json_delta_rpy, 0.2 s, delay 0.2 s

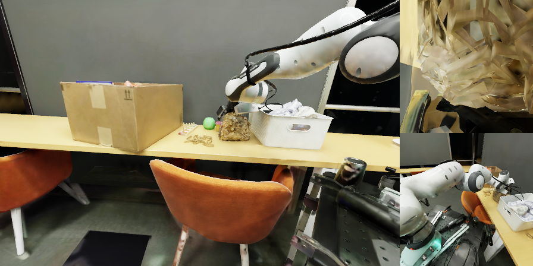R 849 -360 86, 52 -22 -82, 35 94 -3, 89. Camera 348 417 292, 63 -71 -31, -74 -68 5

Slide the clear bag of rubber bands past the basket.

{"arm": {"position": {"x": -19.5, "y": 16.3, "z": -1.5}, "rotation": {"roll": 1.9, "pitch": 4.6, "yaw": 0.4}}}
